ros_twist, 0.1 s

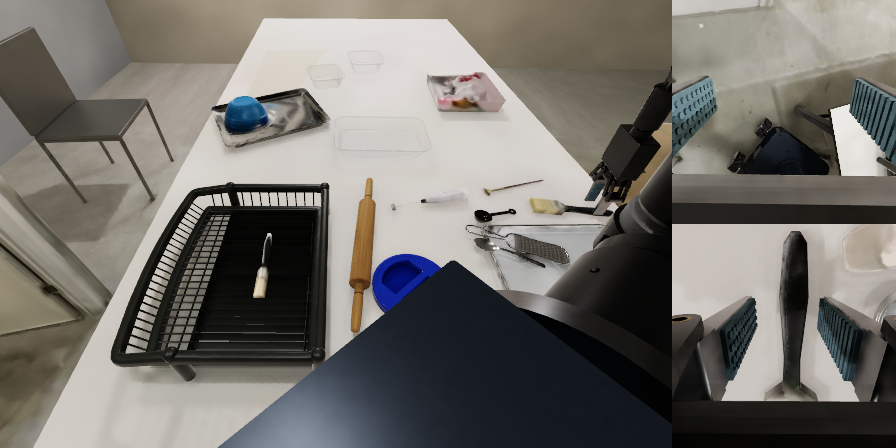R 151 -975 31, -7 -7 -100, -67 74 0, 43. L 357 495 339, 33 2 -94, 61 -77 20, 84. Base. Head -39 46. Camera 95 -37 606, 54 -44 -72, -63 -78 0

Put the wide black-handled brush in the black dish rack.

right_twist: {linear: {x: 0.000, y: -0.001, z: -0.026}, angular: {x: 0.00, y: 0.00, z: 0.00}}
right_gripper: {position: 0.045}
left_twist: {linear: {x: 0.000, y: 0.000, z: 0.000}, angular: {x: 0.00, y: 0.00, z: 0.00}}
left_gripper: {position: 0.084}
cmd_vel: {linear: {x: 0.000, y: 0.000}, angular: {z: 0.00}}
head: {pan: 0.00, tilt: 0.00}
